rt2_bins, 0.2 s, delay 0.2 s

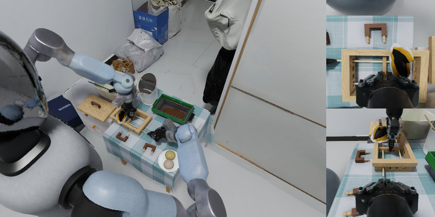R 439 -2 22, 0 77 -64, 100 -1 -1, 3. L 473 144 25, 0 1 -100, 1 100 1, 10. Camera -26 -387 1001, 53 33 -78, 52 -86 0

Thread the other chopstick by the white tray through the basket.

0 128 135 128 128 128 128 252 128 128 128 128 128 128 255
